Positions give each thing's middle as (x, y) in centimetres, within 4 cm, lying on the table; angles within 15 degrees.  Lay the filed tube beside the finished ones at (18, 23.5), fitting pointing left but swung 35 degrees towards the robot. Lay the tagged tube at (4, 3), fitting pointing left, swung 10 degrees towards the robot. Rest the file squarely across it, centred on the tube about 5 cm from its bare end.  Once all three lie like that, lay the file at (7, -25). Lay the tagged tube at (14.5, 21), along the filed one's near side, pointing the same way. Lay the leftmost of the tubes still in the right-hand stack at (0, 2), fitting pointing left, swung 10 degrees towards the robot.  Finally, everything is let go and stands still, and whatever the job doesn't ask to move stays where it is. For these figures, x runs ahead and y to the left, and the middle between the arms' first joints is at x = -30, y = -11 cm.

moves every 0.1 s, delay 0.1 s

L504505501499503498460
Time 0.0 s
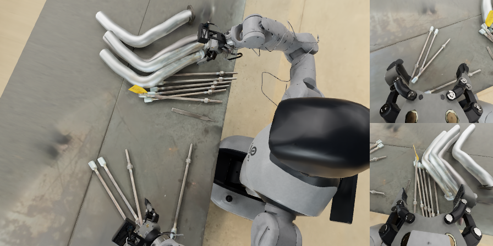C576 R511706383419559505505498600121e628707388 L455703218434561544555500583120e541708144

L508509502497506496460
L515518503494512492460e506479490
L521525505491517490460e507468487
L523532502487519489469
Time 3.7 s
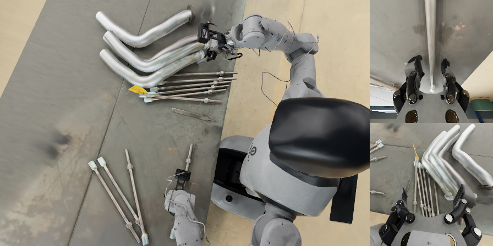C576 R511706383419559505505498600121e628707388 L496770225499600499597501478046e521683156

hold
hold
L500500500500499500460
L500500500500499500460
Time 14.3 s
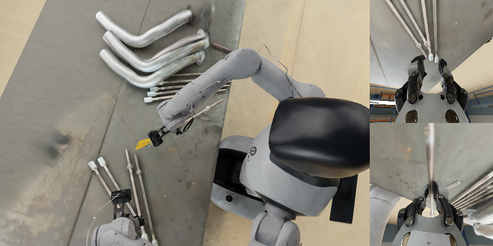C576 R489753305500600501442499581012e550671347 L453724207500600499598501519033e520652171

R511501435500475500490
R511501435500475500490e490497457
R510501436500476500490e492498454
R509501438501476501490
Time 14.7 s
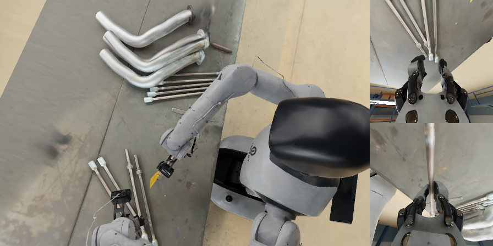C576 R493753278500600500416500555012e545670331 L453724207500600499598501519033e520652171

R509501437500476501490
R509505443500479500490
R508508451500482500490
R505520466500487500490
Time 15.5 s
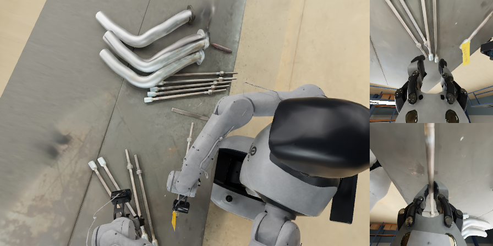C576 R497759247498600500401498516012e543679307 L453724207500600499598501519033e520652171

R503530496
R501521500
R502514499
R501507499
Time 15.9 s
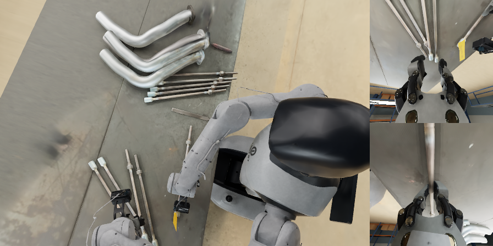C576 R497768245499600500401499514012e543686305 L453724207500600499598501519033e520652171

R500503499
R500501500
hold
hold
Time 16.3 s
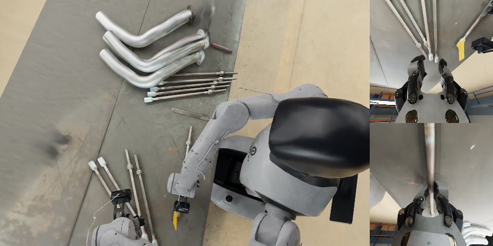C576 R497769245499600500401499514012e543687305 L453724207500600499598501519033e520652171

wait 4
R500501500500500500522
R500501500500500500522
R500500500500500500517
hold
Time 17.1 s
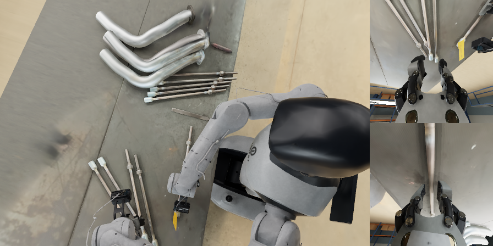C576 R498769245499600500401499514031e543687305 L453724207500600499598501519033e520652171

hold
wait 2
R500491500
R500482500
R500468503500502500500
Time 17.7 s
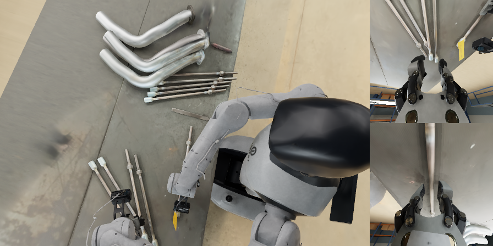C576 R498766245499600500401499514033e543685307 L453724207500600499598501519033e520652171

R500459507500504500500
R500465519500510501500
R501476529500516501500
R503488542500522500500e503475539
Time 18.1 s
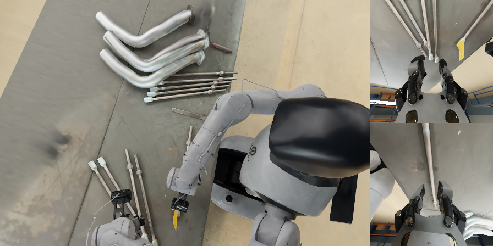C576 R498754251499600500403499526033e543678313 L453724207500600499598501519033e520652171

R505495549500526500500e506476544
R503498558502528501500
R505499556500528500500
R505500555500528499500
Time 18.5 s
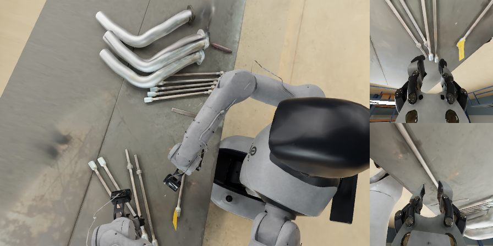C576 R500752274499600500424499566033e546670333 L453724207500600499598501519033e520652171

R505500555500528499500
R506500555500528500500e519488540
R506500555500529500500e521489538
R505499557501529500500
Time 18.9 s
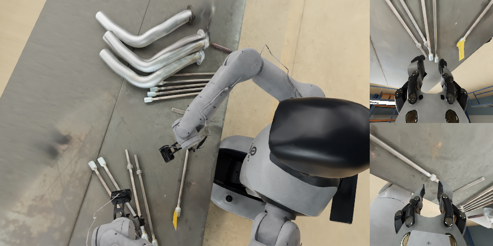C576 R503752296499600500459499591033e553667350 L453724207500600499598501519033e520652171

R505500555500529500500
R505500554500528500500
R506500554500528499500
R505500547499525500500
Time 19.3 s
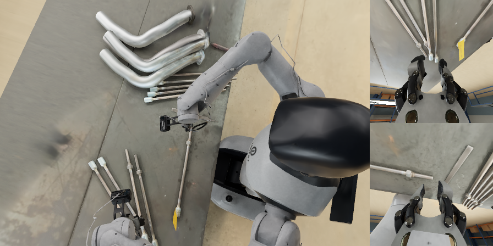C576 R505752316500600501495499600033e561667362 L453724207500600499598501519033e520652171

R504500541499522500500
R504500528500515499500
R502500519500510500500e509493505
R500500509500505500500e505493501
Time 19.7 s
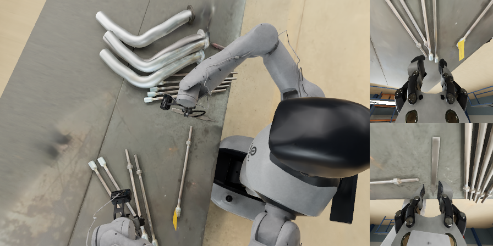C576 R507752330500600500525500597033e568668370 L453724207500600499598501519033e520652171

R500499505
hold
hold
hold
